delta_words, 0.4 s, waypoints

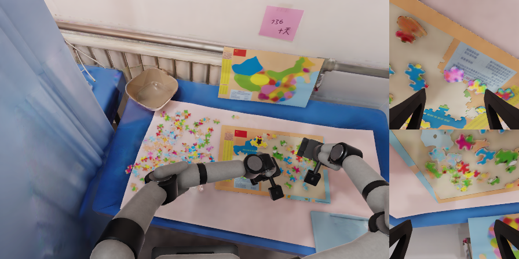R 439 944 424, 18 90 39, -91 0 42, 89. L 245 1034 371, -2 100 9, -94 1 -35, 63. Camera 1101, 0 87 49, 100 0 0

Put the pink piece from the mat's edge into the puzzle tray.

R right 0 tipaway 0 open 1 L left 44 up 54 near 10 ccw 1 open 27
